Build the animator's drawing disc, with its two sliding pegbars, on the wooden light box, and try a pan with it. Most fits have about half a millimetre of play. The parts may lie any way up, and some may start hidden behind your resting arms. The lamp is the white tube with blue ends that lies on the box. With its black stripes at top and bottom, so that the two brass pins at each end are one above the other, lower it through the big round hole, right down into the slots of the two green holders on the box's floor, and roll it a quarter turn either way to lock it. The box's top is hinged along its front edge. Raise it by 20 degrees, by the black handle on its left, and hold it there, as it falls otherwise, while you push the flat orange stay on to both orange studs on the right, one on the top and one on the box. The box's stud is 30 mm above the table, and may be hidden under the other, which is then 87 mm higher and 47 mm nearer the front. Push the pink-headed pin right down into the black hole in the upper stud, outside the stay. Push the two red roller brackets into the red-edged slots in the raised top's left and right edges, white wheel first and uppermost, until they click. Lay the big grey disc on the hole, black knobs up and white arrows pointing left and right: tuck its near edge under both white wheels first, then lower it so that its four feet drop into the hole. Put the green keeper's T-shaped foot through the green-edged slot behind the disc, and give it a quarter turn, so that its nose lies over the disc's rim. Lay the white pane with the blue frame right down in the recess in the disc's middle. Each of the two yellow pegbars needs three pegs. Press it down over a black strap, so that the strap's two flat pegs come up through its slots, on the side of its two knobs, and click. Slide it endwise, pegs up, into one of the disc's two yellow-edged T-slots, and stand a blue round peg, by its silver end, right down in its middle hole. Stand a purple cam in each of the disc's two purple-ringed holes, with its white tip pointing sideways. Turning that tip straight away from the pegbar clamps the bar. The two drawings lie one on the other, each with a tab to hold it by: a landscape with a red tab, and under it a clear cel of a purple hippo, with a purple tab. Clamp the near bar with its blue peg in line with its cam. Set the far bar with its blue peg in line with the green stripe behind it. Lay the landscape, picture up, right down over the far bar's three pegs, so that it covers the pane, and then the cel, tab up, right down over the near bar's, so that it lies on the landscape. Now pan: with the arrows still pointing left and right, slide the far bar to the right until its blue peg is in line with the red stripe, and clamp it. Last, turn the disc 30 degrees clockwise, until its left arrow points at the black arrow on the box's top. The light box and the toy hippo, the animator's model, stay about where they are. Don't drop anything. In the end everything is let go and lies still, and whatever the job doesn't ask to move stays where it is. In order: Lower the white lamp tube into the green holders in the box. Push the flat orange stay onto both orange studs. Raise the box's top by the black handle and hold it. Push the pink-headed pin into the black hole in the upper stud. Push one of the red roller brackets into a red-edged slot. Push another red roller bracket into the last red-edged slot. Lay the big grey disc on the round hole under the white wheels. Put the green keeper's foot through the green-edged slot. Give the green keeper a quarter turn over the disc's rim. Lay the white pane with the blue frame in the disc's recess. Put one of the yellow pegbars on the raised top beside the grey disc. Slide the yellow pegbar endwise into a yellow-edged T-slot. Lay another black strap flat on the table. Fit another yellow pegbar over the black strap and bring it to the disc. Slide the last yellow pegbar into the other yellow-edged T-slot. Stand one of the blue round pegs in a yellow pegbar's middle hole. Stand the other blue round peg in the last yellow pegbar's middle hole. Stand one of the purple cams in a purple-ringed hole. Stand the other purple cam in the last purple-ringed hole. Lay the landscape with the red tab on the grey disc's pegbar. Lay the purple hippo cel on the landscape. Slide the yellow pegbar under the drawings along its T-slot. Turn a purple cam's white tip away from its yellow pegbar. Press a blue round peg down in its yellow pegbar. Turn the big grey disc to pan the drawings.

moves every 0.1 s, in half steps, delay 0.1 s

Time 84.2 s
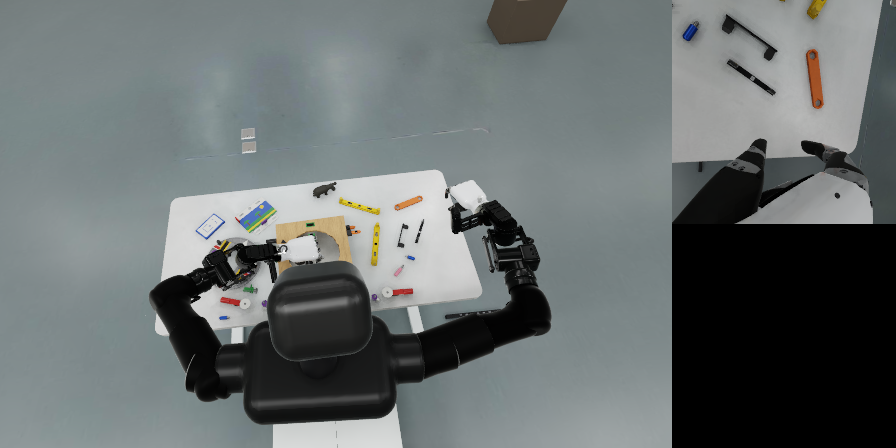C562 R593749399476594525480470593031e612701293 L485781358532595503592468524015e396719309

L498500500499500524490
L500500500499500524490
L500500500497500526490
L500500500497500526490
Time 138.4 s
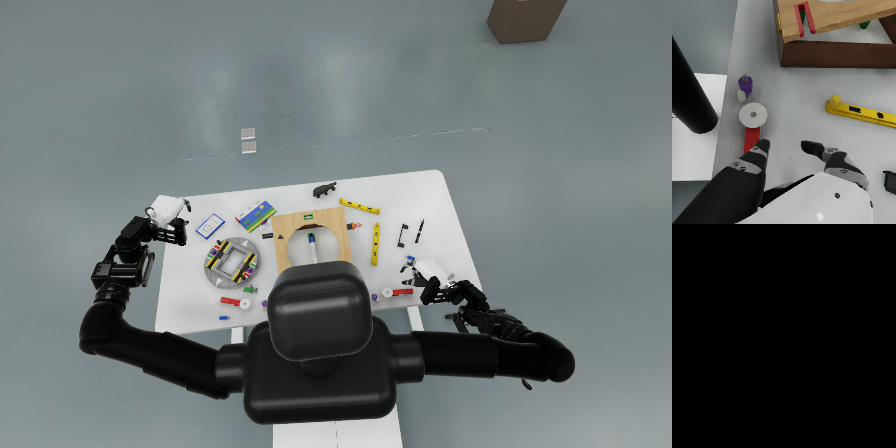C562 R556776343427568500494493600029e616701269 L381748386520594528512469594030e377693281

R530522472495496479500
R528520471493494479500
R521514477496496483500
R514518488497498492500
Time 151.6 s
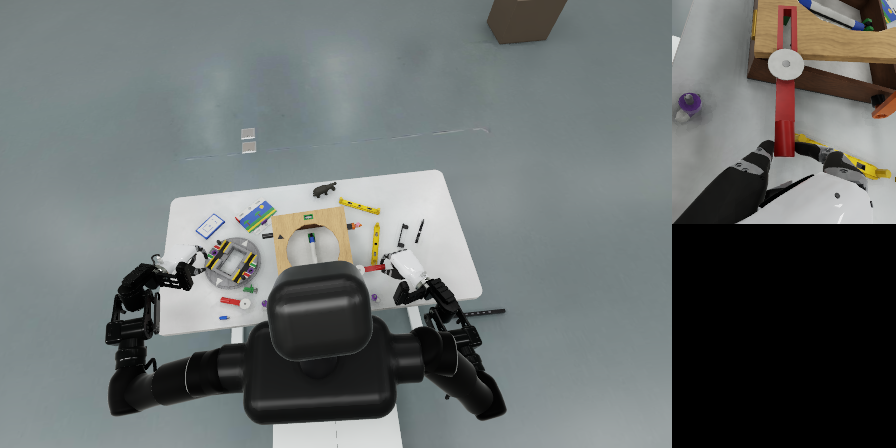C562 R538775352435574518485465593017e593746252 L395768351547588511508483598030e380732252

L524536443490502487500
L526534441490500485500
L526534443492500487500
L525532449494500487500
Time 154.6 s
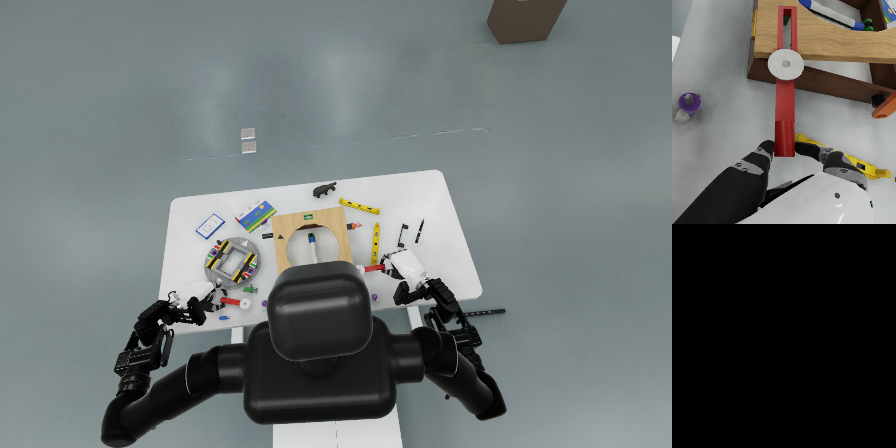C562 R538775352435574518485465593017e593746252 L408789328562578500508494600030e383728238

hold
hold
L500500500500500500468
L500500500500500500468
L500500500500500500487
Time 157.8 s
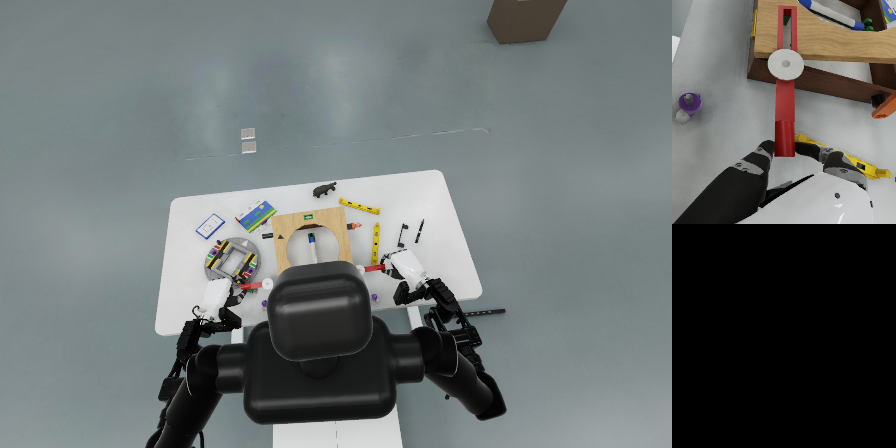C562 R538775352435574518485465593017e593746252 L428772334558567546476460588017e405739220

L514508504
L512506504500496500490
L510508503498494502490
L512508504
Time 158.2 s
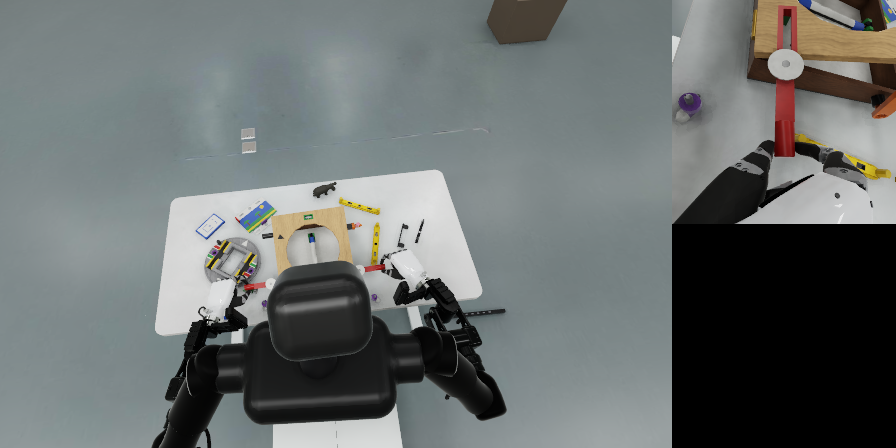C562 R538775352435574518485465593017e593746252 L430774335555569547474461588017e407741220

L512504504500498502490
L506502503
hold
hold
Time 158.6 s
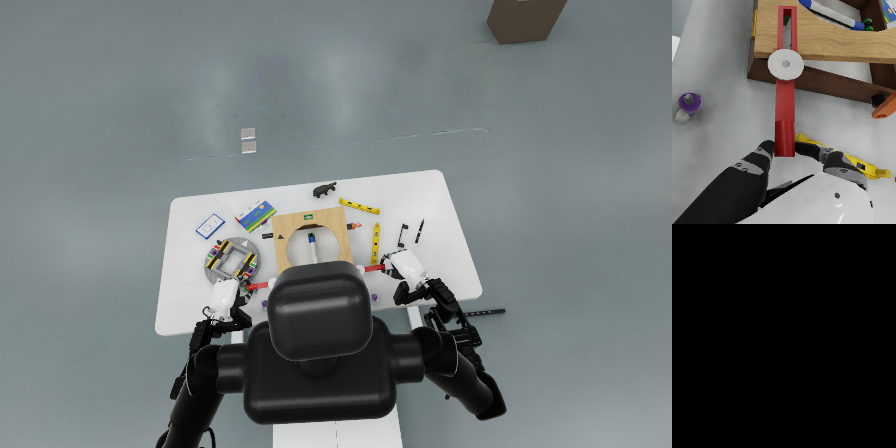C562 R538775352435574518485465593017e593746252 L432775335554570548473461588017e409742220

hold
R500498500504500501490 L500496500
R502498500 L498494500500502498490
R496502498 L504496501
R490500497 L508502501
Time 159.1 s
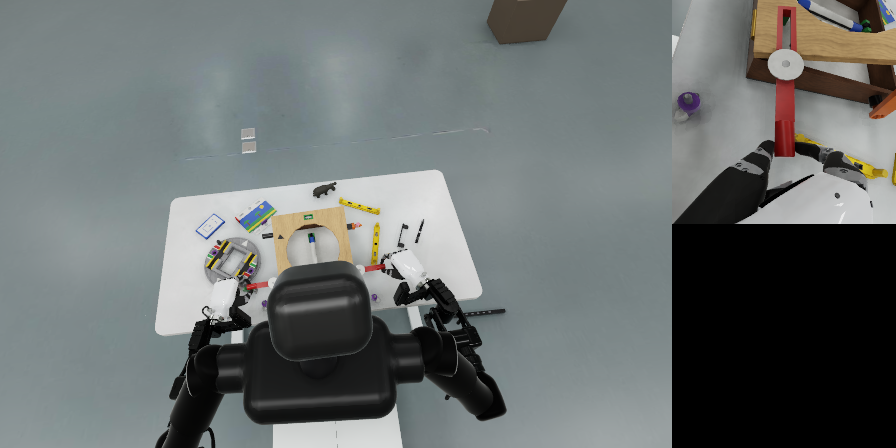C562 R538775352435574519485464592017e593746252 L432774335555569548473461588017e408742220

R488498498e508494503 L512500502
R492498499e511492506 L508498501
R494496501 L510500501e489498505
R490496499 L512500502e489498507
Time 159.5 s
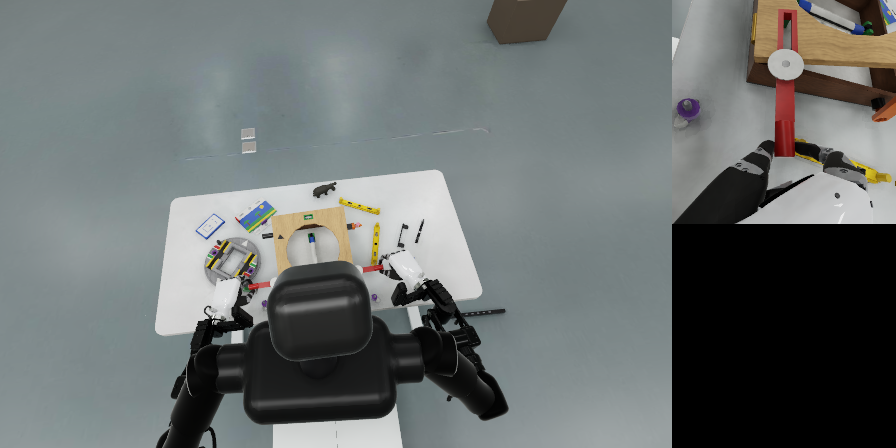C562 R536775352435574518485464592017e594745252 L434775335555569547473461588017e409743220

R488496498 L512498502
R490498499 L508498503
R488498498 L508498503
R488496498e509494505 L512498502
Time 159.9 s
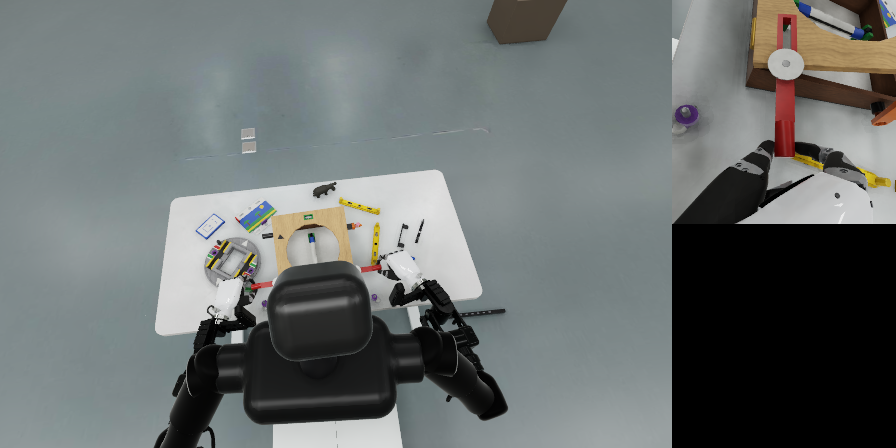C562 R535775352435574519486464592017e594745252 L435775336555569547473461588017e407743221

R484498496e511492506 L514498502
R490496497 L510498501e487496506
R492496499 L508498501e483496508
R488496498 L510500501
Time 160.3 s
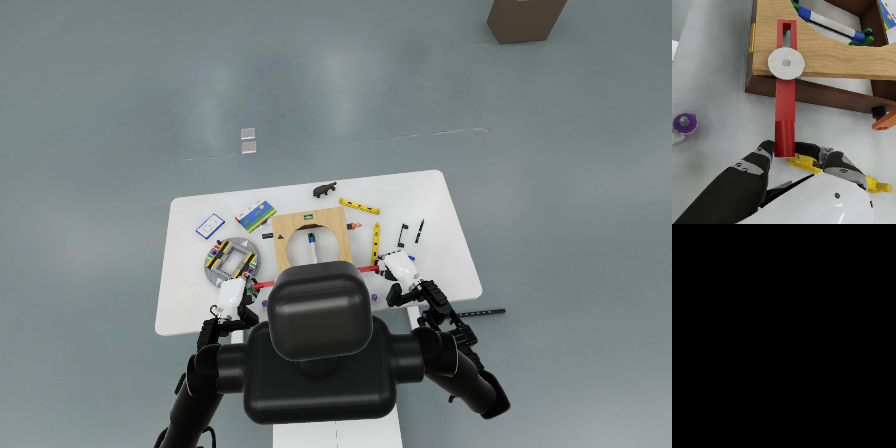C562 R533775351435574519486464592017e595745253 L437774336555569547473461588017e407743222

R486498496 L514498502
R486498496 L512498502
R486498496e509494507 L510500501
R484498496e511492509 L512500502e487500508
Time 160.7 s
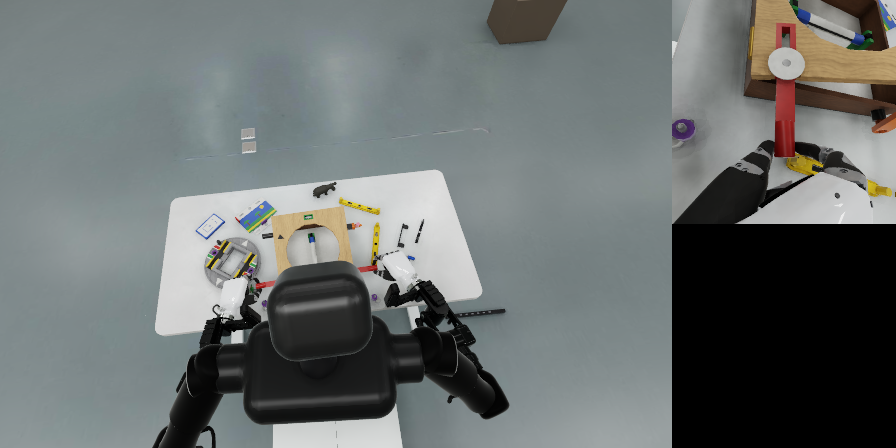C562 R531775351435574519486464592017e595745253 L439774336554569547473461588017e406743222

R488496496 L514498502e485498510
R490496497 L510498501
R488496496 L510498501
R484498496 L512498502
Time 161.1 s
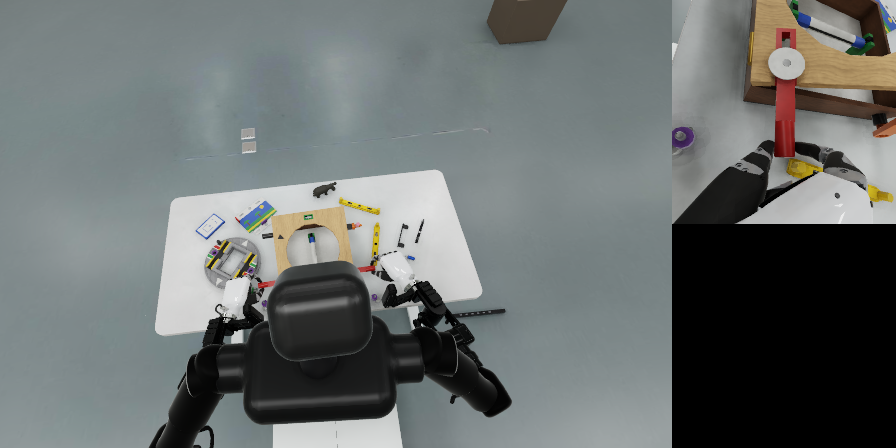C562 R529775351436574519486464592017e596744254 L441775337554569547473461588017e405744224

R482498496 L516498502
R486498496e509496509 L512500502e487500510
R492498497e511492507 L506500501e485496510
R500500500500500500490 L500500500
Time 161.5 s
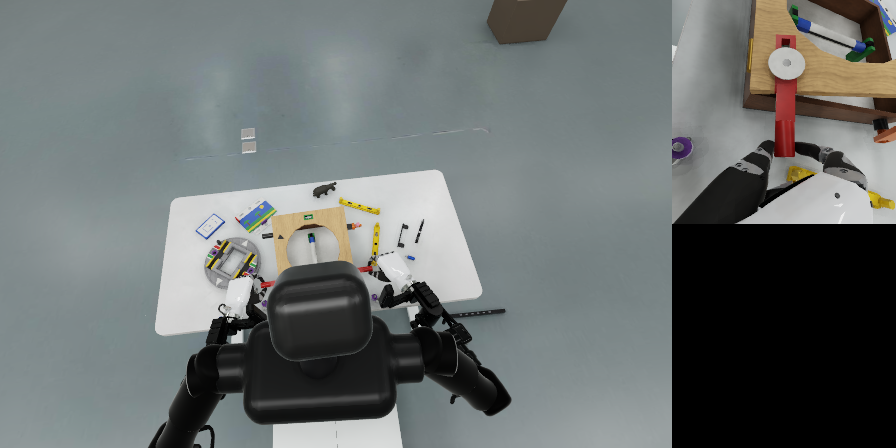C562 R527775351436574519486464592017e596744255 L443774337554569547473461588017e405744225

hold
hold
hold
R500498500500498498490
R500496498499498496490
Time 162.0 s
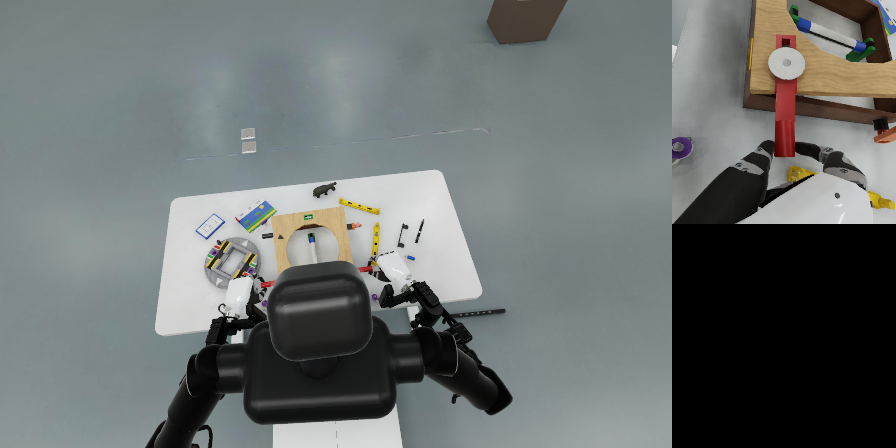C562 R527775351436574519486464592017e596744255 L443774337555569547473461588017e404744225

R500496498
R500500500
hold
hold
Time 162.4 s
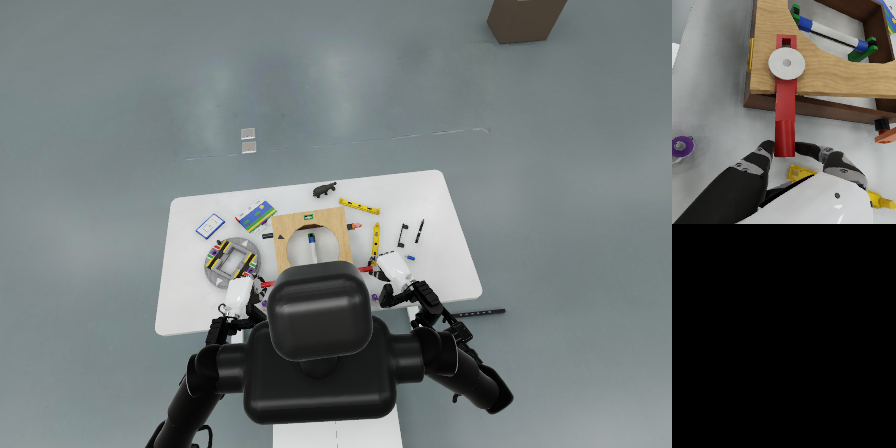C562 R527775350437575518485465592017e597744256 L443774337555569547473461588017e404744225

hold
hold
R502498498504500501490
R502498498508500501490 L498500500500502500490
L500500500
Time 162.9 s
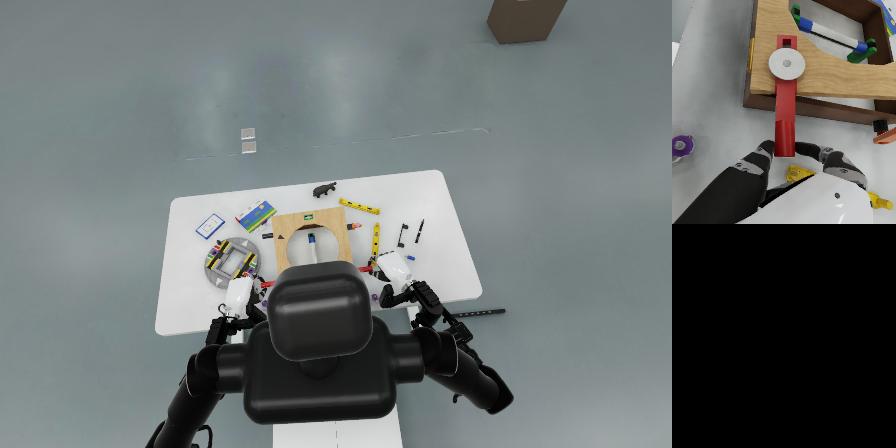C562 R527775350437575519484463592017e597744255 L443774337555569547474461588017e403744225

R500500500
R494500499 L506500501e487496508
R490500499e509494509 L510500501e486498512
R488500498e511494511 L512498502
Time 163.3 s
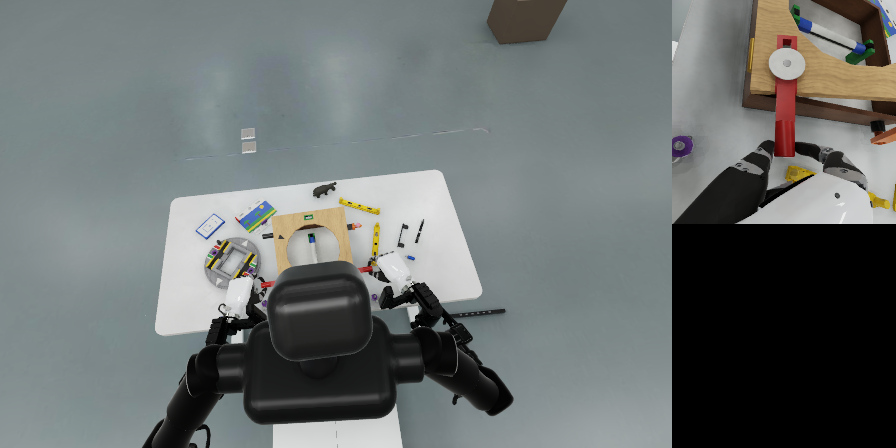C562 R527775350436574520485462591017e597744255 L443775337555569547473461588017e402743226

R492498499 L508498501
R490498499 L510498501
R488498498 L512498502
R486498498 L514498502e491502511
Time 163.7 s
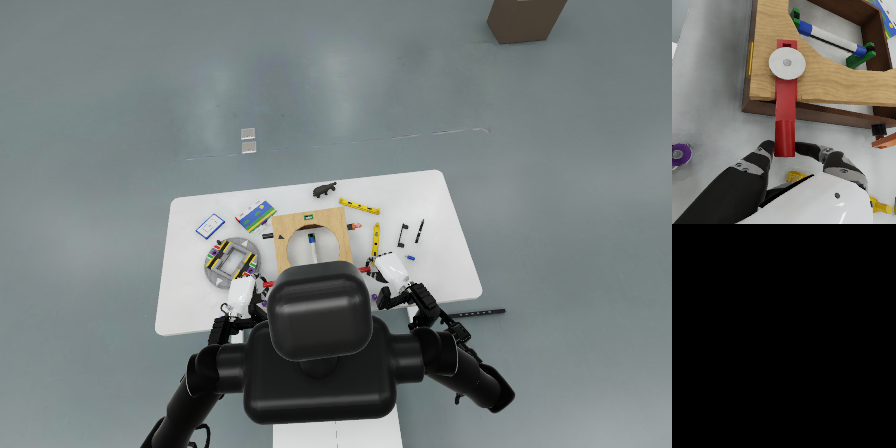C562 R525775350437575521485462591017e598743256 L445775337555569547474461588017e402744227

R488498496e507496511 L510498501e486498512
R488498496e510494513 L510498501
R500500500 L500500500500500500490
R500500500
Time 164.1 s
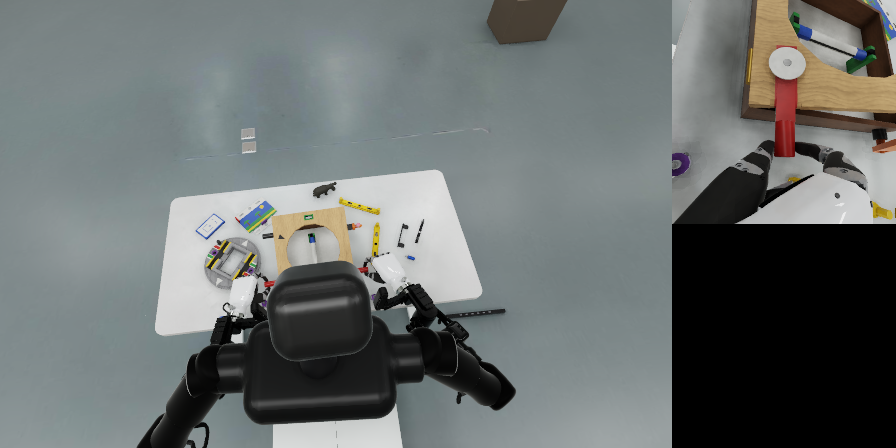C562 R524775350437574521485462591017e598743258 L446775338554569547474461588017e400744228

hold
hold
hold
L500498500498500502490
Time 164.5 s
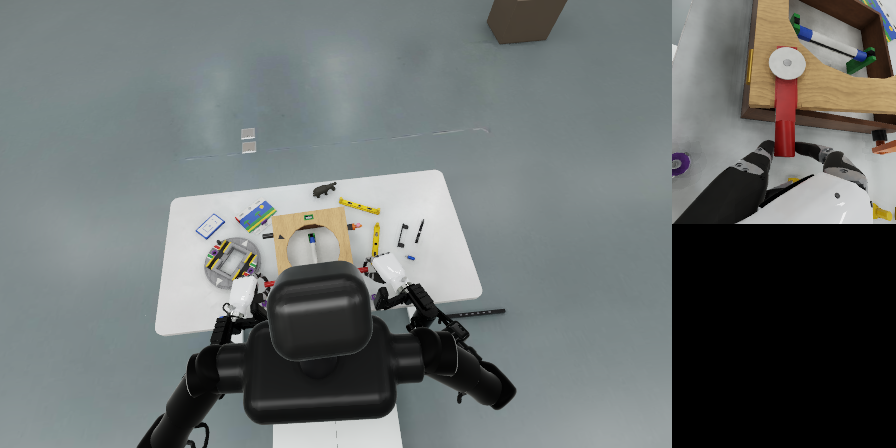C562 R524775350436574521485462591017e599742258 L446775337554569547473461588017e400744228

R502498498 L500496498496500503490
R500498498 L502496498
hold
R494500499 L508498501
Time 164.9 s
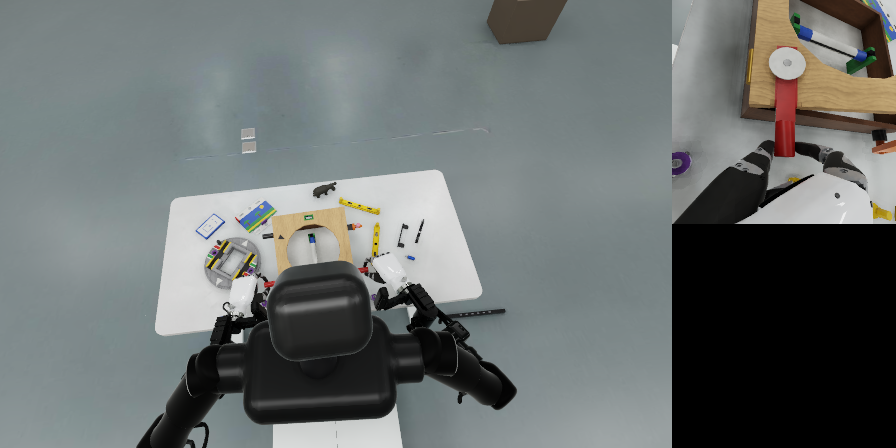C562 R524775349436574520485462591017e599742258 L446774337553571546474462589017e400744229

R490500499e506496513 L512498502
R490498499e508494513 L512498502
R492498499 L512498502
R490498497 L514498502
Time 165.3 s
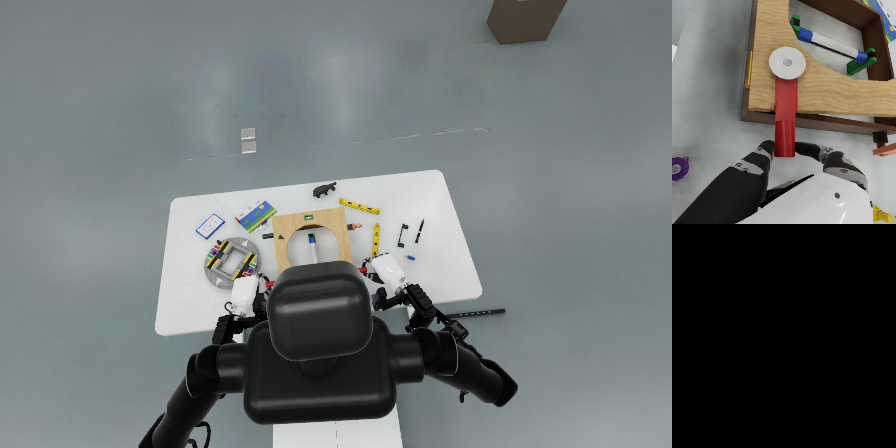C562 R523775349437575521485462591017e600742259 L447774337553571546474462589017e401745229

R490498497 L512498502
R488498498 L512498502
R486498498e504500513 L514498502
R488498496e506496515 L512498502
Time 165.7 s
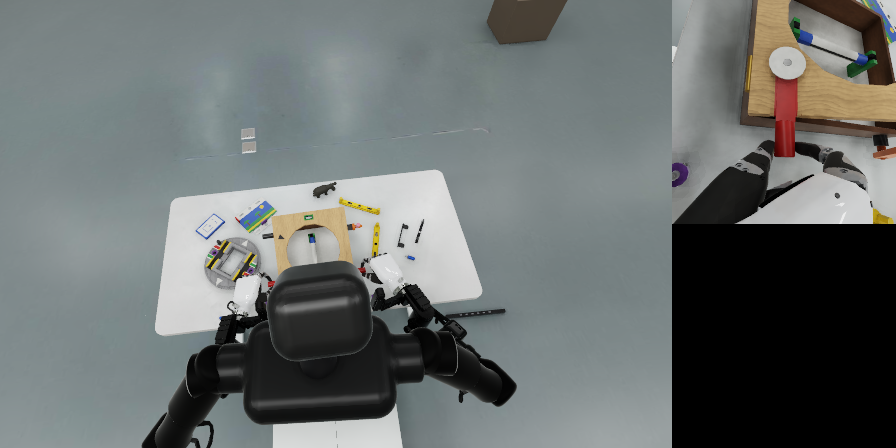C562 R521775349437575521485462591017e599742260 L449774338553571546474462589017e402747230

R500500500 L500500500
R500500500 L500500500
hold
hold
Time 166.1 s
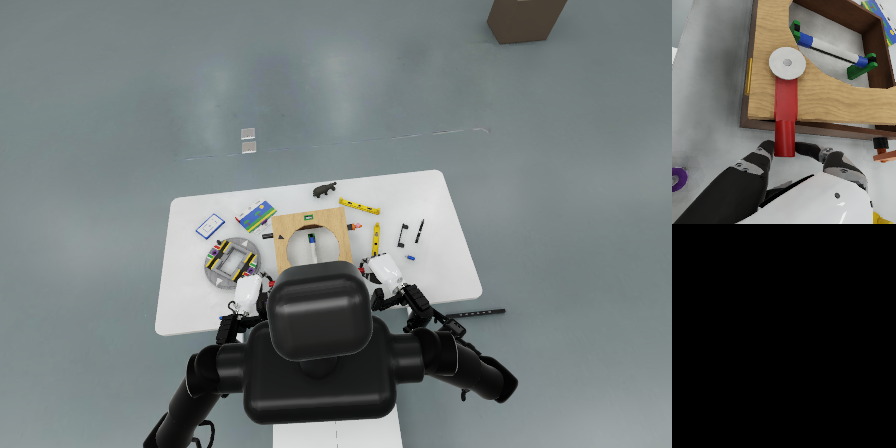C562 R521775349436574521485462591017e600742261 L450774338554571546474462589017e402747230

hold
R500500500500502500524 L502500500500500500524
R500500500500502500524 L500500500500500500524
R500500500500500500515 L500500500500500500516
R498498500500500500505 L500500500500500500505
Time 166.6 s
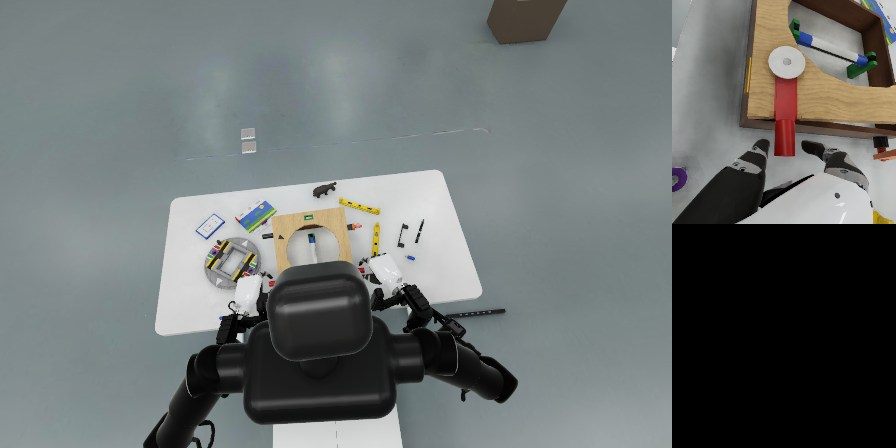C562 R521775349437574521485462591030e600742261 L450774338554571546474462589031e402747230

hold
Re509492511
R506484497e519480510 L490500497502502498500
R516466498 L483500494504504497500
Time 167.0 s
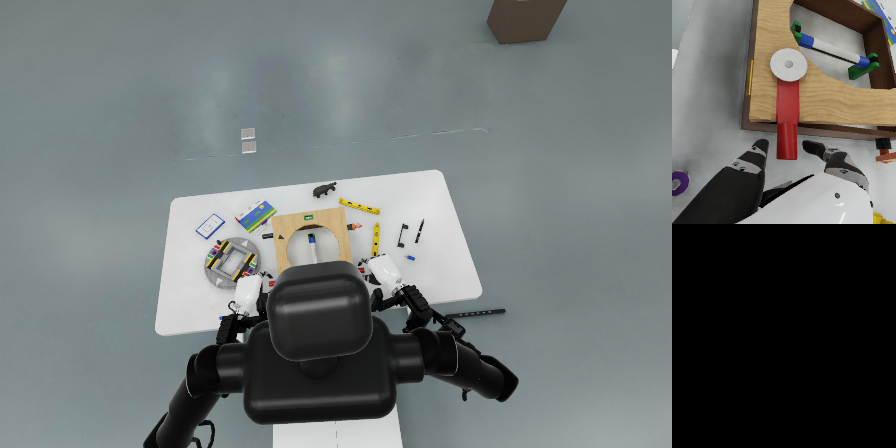C562 R521774349436574521486462591031e601741262 L450774338554570546474462589032e402746230

R515468494494498503500 L477506491502504498500
R515476492487496508500 L475508491502504498500
R513492496482494512500 L457500503504506501496
R508510499478494515500 L438494514503508504500
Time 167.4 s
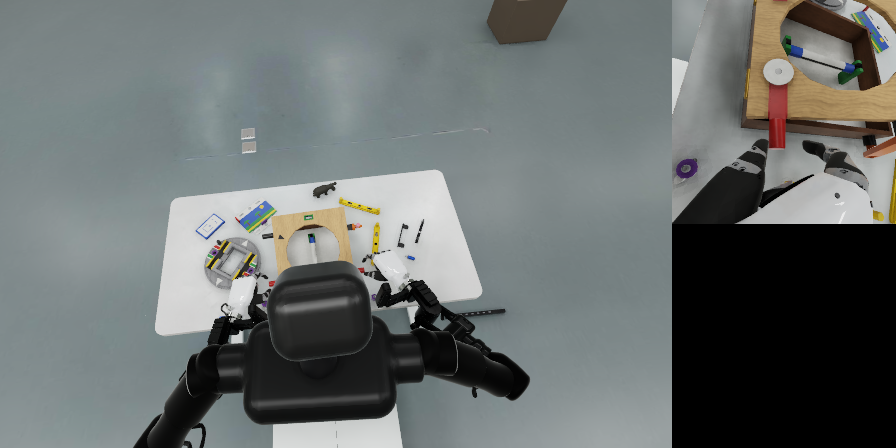C562 R523768348432572515486466593032e605735263 L445774337558567547476460588032e398742228

R508510503485498510500 L450492514503506506500e460468515
R507508505487498508500 L456488525499504510500
R506508503484496512500 L453482536496504514500
R507510505482496512500 L446474545498504516500
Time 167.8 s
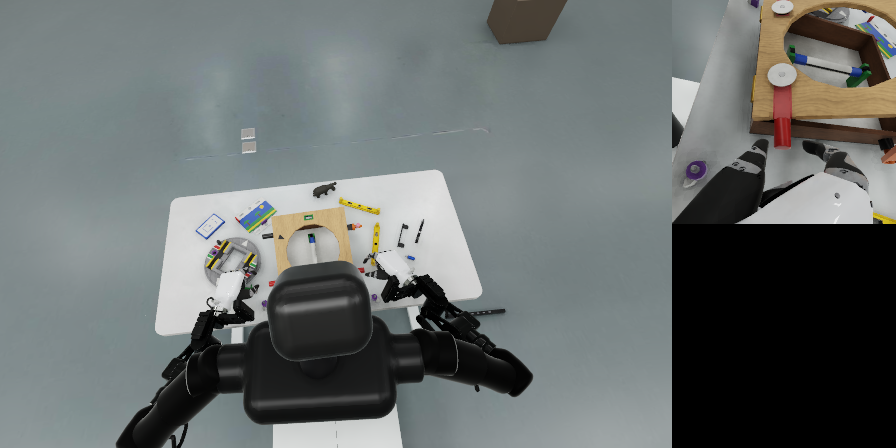C562 R524769348425566505486477596032e607734265 L435772341557569544481459589032e391736232

R506508503489498507500 L466486528499504510500
R505506505491498507466 L466484528499504510500
R503506504484498512466 L455482537496504514500
R507508507482498512492 L444474545498504516500
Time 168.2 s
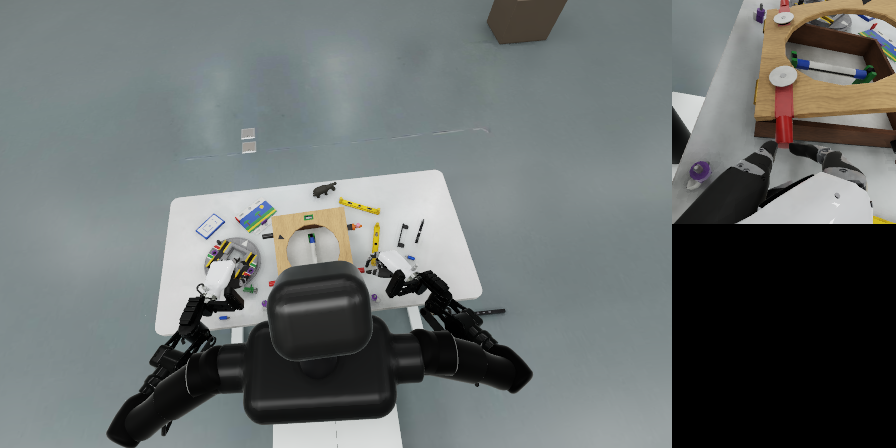C562 R525770349420560496485485598005e607733267 L427768348552575541486460590032e385733238

R505506505489498507500 L466484528499502510500
R505506505489498507500 L466484528501502510500
R504508502484496512500 L455482537498504512500
R507510507484496512500 L443474547498502516500
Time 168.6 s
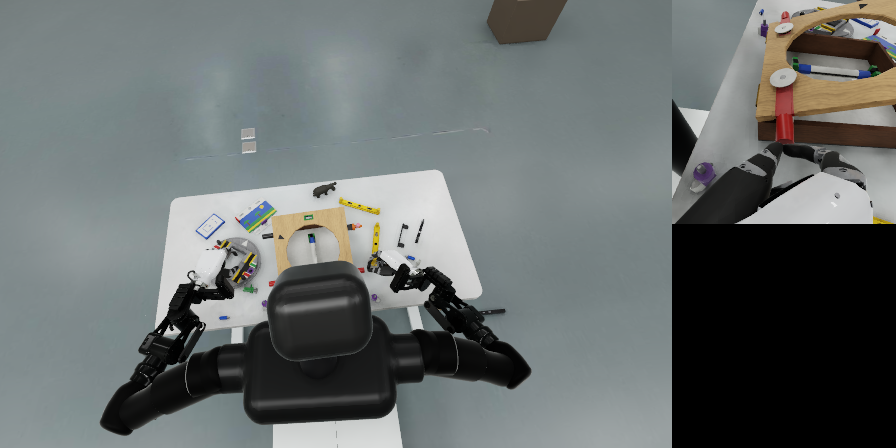C562 R526771350416552489483494598000e607734269 L419765355547579539491460591032e381730244

R503506504491500507500 L466482530499502510500
R503506504489500507500 L468480528499502510500
R502508502482496512500 L455480537496502514500
R505508507482496514500 L443472547498504516500
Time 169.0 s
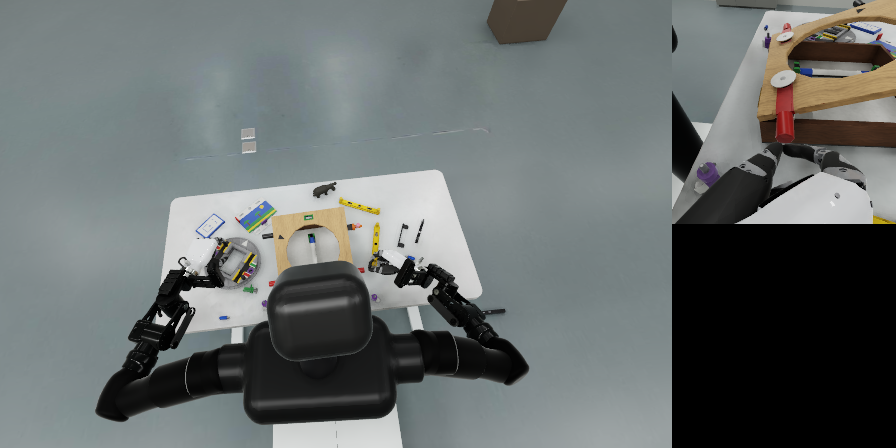C562 R527772350412544482481502598000e606735271 L411761362541583537496461592032e378726251

R503504506491498507500 L466482528499502508500
R501506504491498507500 L466480528499502508500
R502508502484498512500 L455482537496504512500
R505510507482498514500 L442470547498502516500
